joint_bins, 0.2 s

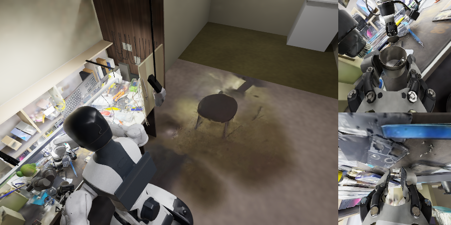R joints -9 -92 13 -63 157 4 -71, 476 145 12, 15 36 -92, -92 39 0, 24. L joints -36 46 83 -137 94 7 13, 300 208 64, 88 -47 -9, -45 -72 -53, 59. Camera -526 269 1293, 33 -59 -74, -87 -49 0

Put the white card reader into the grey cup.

128 125 129 132 129 118 125 54 128 128 128 128 128 128 128 102
